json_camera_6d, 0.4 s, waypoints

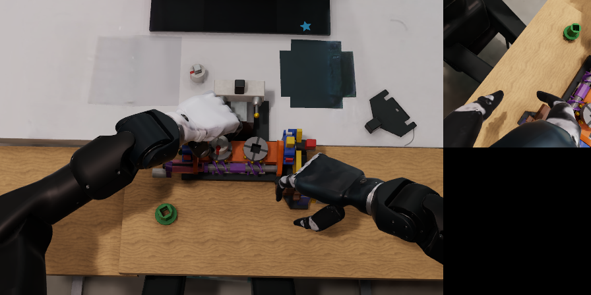R 112 104 1009, -45 57 69, -57 -78 26, 41, tips 11 89 163, 11 150 178, -5 100 117, -19 108 113, -38 117 111. L -2 -5 1085, 9 48 87, 82 -53 21, 28, tips 10 101 158, 11 155 162, 26 112 111, 34 109 111, 57 108 108. Camera 1117, 0 -35 -94
{"right": {"position": [0.112, 0.104, 1.009], "rotation": [-0.684, 0.273, -0.677, -0.571, -0.778, 0.263], "gripper": 0.041, "thumb": [0.011, 0.089, 0.163], "index": [0.011, 0.150, 0.178], "middle": [-0.005, 0.100, 0.117], "ring": [-0.019, 0.108, 0.113], "little": [-0.038, 0.117, 0.111]}, "left": {"position": [-0.002, -0.005, 1.085], "rotation": [-0.559, -0.702, 0.442, 0.825, -0.526, 0.207], "gripper": 0.028, "thumb": [0.010, 0.101, 0.158], "index": [0.011, 0.155, 0.162], "middle": [0.026, 0.112, 0.111], "ring": [0.034, 0.109, 0.111], "little": [0.057, 0.108, 0.108]}}

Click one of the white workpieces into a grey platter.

{"right": {"position": [0.112, 0.104, 1.008], "rotation": [-0.683, 0.273, -0.677, -0.571, -0.778, 0.262], "gripper": 0.047, "thumb": [0.010, 0.089, 0.163], "index": [0.011, 0.150, 0.178], "middle": [-0.005, 0.101, 0.117], "ring": [-0.019, 0.108, 0.113], "little": [-0.038, 0.117, 0.111]}, "left": {"position": [-0.004, -0.002, 1.090], "rotation": [-0.565, -0.692, 0.448, 0.821, -0.524, 0.226], "gripper": 0.012, "thumb": [0.010, 0.101, 0.158], "index": [0.011, 0.155, 0.162], "middle": [0.026, 0.113, 0.111], "ring": [0.034, 0.109, 0.111], "little": [0.057, 0.108, 0.108]}}
